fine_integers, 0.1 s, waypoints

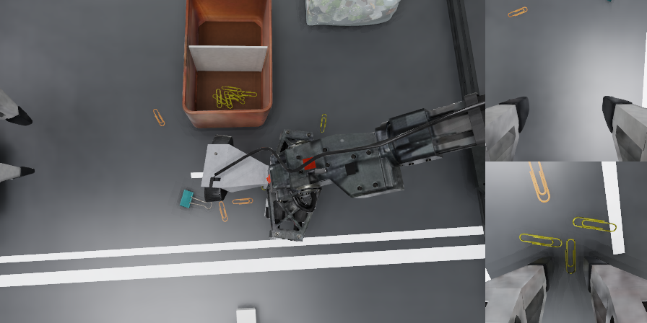R -35 -73 12, 1 0 -100, 98 -18 1, 23. L 18 257 184, 3 -51 -86, -100 -8 1, 56. Camera -130 6 714, 21 -2 -98, -6 -100 1
-3494,-7277,1243,24075,20077,30,2289,1848,25670,18354,20034,-18449,5348,5628

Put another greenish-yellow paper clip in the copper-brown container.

-3383,-7559,588,24147,19967,6,1582,1851,25738,18421,20046,-18377,5444,5740
